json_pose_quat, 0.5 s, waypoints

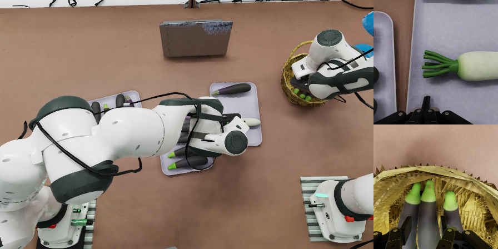R 463 -496 55, 0 -25 -97, 55 81 -21, 47. L 259 -95 18, 34 0 -94, 0 -100 -1, 0. Camera -28 45 1025, 32 0 -95, -2 -100 0
{"right": {"position": [0.463, -0.496, 0.055], "rotation": [0.036, 0.286, 0.950, -0.120], "gripper": 0.047}, "left": {"position": [0.259, -0.095, 0.018], "rotation": [0.002, -0.985, 0.003, -0.172], "gripper": 0.000}}

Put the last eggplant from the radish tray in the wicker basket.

{"right": {"position": [0.449, -0.480, 0.125], "rotation": [0.051, 0.287, 0.949, -0.124], "gripper": 0.048}, "left": {"position": [0.259, -0.096, 0.011], "rotation": [0.003, -0.985, 0.004, -0.170]}}
